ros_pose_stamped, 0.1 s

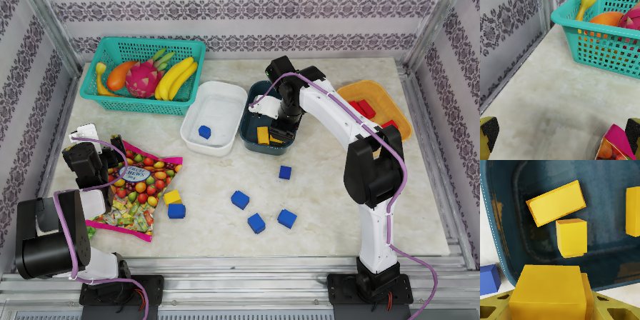R 409 -110 119, 21 6 -98, 92 -34 18, 42. L 368 409 108, 88 32 -36, 32 -95 -4, 93. Camera -167 2 953, 49 1 -87, 0 -100 -1
right_pose: {position: {x: 0.4089, y: -0.1096, z: 0.1189}, orientation: {x: 0.811, y: 0.575, z: 0.104, w: 0.037}}
right_gripper: {position: 0.0417}
left_pose: {position: {x: 0.3679, y: 0.4092, z: 0.1083}, orientation: {x: -0.816, y: -0.124, z: -0.554, w: 0.109}}
left_gripper: {position: 0.0930}

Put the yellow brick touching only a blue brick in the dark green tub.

right_pose: {position: {x: 0.4845, y: -0.1170, z: 0.0972}, orientation: {x: 0.846, y: 0.508, z: 0.159, w: 0.025}}
right_gripper: {position: 0.0000}
left_pose: {position: {x: 0.3679, y: 0.4091, z: 0.1085}, orientation: {x: -0.816, y: -0.124, z: -0.554, w: 0.109}}
